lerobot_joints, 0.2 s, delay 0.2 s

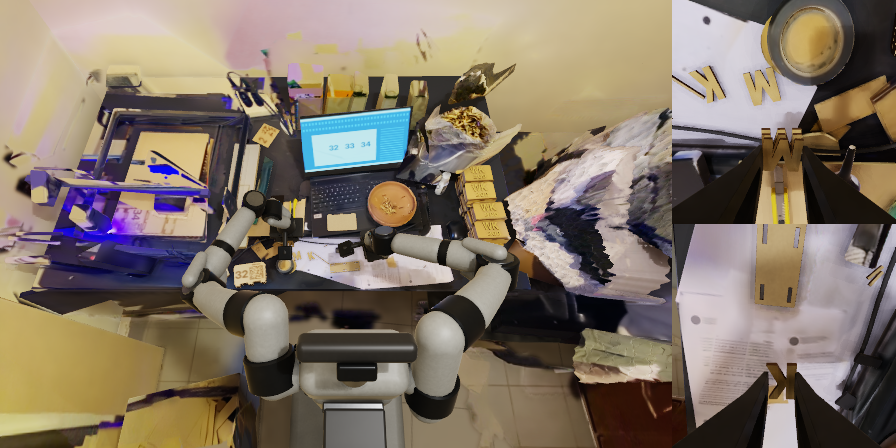R joints -58 37 -82 -106 -6 49 -54, 392 -69 62, 2 1 -100, 98 22 2, 18. L joints -35 41 -36 -87 -54 -65 -72, 440 199 63, -1 0 -100, -5 100 0, 28. Camera -106 21 1218, 47 2 -88, 3 -100 -1
{"right_j1.pos": -57.7, "right_j2.pos": 36.8, "right_j3.pos": -81.5, "right_j4.pos": -106.1, "right_j5.pos": -5.8, "right_j6.pos": 49.4, "right_j7.pos": -54.3, "right_grip.pos": 20, "left_j1.pos": -34.9, "left_j2.pos": 41.0, "left_j3.pos": -35.8, "left_j4.pos": -87.1, "left_j5.pos": -53.7, "left_j6.pos": -65.4, "left_j7.pos": -71.9, "left_grip.pos": 31}

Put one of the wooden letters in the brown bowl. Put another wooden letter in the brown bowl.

{"right_j1.pos": -57.8, "right_j2.pos": 36.9, "right_j3.pos": -81.4, "right_j4.pos": -106.3, "right_j5.pos": -5.4, "right_j6.pos": 50.1, "right_j7.pos": -54.8, "right_grip.pos": 0, "left_j1.pos": -35.0, "left_j2.pos": 41.3, "left_j3.pos": -35.8, "left_j4.pos": -87.6, "left_j5.pos": -53.5, "left_j6.pos": -65.5, "left_j7.pos": -72.0, "left_grip.pos": 0}
